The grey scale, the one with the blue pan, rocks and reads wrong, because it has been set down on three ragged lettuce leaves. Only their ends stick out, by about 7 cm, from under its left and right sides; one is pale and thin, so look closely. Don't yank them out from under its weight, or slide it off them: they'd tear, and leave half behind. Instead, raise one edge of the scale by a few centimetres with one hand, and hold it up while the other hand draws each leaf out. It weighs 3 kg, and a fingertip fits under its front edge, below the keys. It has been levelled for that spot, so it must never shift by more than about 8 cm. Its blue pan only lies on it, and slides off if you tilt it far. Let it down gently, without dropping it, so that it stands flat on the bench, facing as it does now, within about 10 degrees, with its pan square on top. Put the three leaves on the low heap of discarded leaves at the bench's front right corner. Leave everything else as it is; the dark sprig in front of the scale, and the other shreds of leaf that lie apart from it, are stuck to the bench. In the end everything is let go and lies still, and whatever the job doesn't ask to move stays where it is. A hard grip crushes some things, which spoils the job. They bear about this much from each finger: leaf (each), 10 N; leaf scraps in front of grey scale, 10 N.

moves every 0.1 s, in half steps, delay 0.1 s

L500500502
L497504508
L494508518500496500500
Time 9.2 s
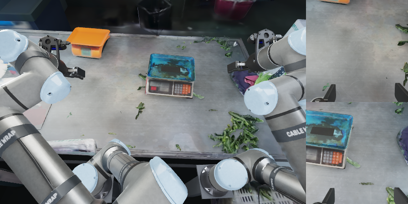C557 R595632382496587550600501505088 L415638372501589545600498503087

L489514529500492498500
L486520541500488498500
L485526555500486498500
L483534569500482498500
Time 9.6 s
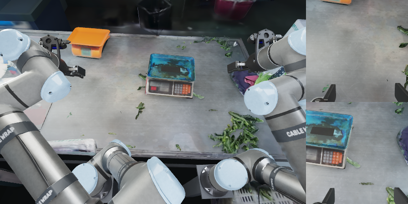C557 R595632382496587550600501505088 L414639375500589546600497505087

L486540583502480496500
L491548596504476496500
L498556608507472495500
L507564617507470495500
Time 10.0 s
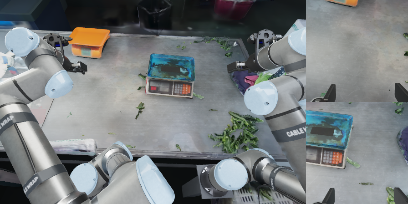C557 R595632382496587550600501505088 L413643385497589546599496513087

L518572626509468493500
L533578634511466491500
L549586639515464489500
L567592641517462488500
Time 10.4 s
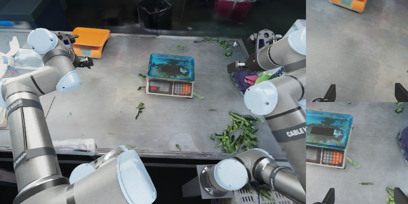C557 R595632382496587550600501505088 L414651400494587548596493526087

L585598641520462484500
L606602635524462482500
L624608628526460478500
L641610618528460477500
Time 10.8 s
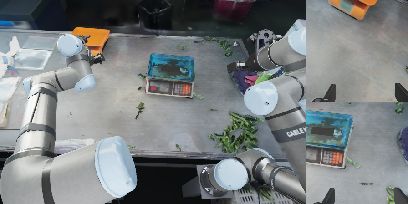C557 R595632382496587550600501505088 L423663417490584554590484540087

L657614603529460473500
L670616589531462469500
L682616570531462465500
L690614552532464461500
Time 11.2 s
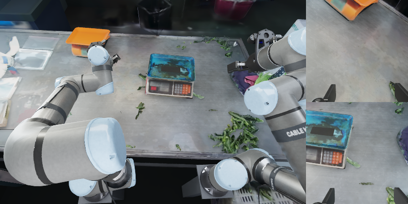C557 R595632382496587550600501505088 L441676430489578562580470552087

L696612531532464459500
L698610513532466455500
L698606493533468453500
L693602474531470451500
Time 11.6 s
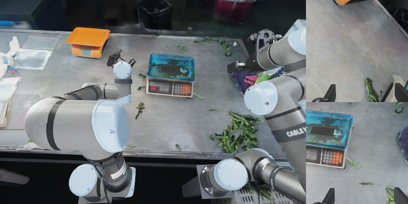C557 R595632382496587550600501505088 L464690435492570571565450557087

L685596459529472451500
L674590444527476448500
L663584433525478448500
L650578426523480450500
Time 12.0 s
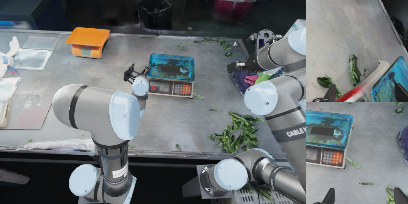C557 R595632382496587550600501505088 L487702431497562578546432557087

L636570421521482450500
L620562419518484454500
L606556420516486455500
L590548422514488459500
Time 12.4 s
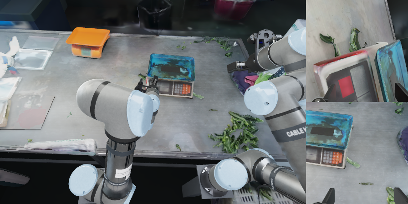C557 R595632382496587550600501505088 L504710422502555584526419553087

L575540429511490465500
L560534439509492469500
L547526450506494476500
L533518465506496482500
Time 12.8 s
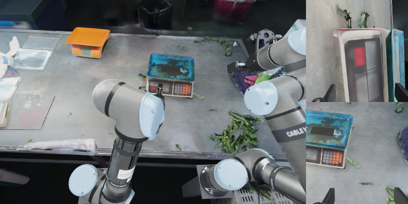C557 R595632382496587550600501505088 L514715414507550586511414549087

L520512476503498488500
L511506487503500494500
L505504492
L502502496
